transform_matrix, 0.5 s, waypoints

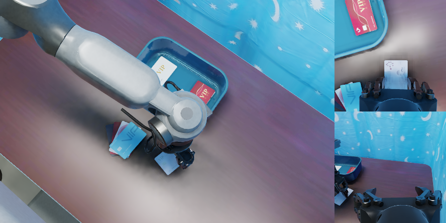R 295 -335 228, 78 22 -59, 27 -96 0, 89. L 359 -73 35, -1 1 -100, -19 -98 -1, 53. Camera 166 -211 1092, 24 20 -95, 64 -77 0
right matrix: 0.566 0.272 0.778 0.295 0.158 -0.962 0.221 -0.335 0.809 -0.002 -0.587 0.228; gripper: 0.089
left matrix: 0.983 -0.186 -0.008 0.359 -0.186 -0.983 0.007 -0.073 -0.009 -0.005 -1.000 0.035; gripper: 0.053

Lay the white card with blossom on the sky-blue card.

left matrix: 0.969 -0.246 0.001 0.361 -0.246 -0.969 -0.002 -0.075 0.002 0.001 -1.000 0.056; gripper: 0.050
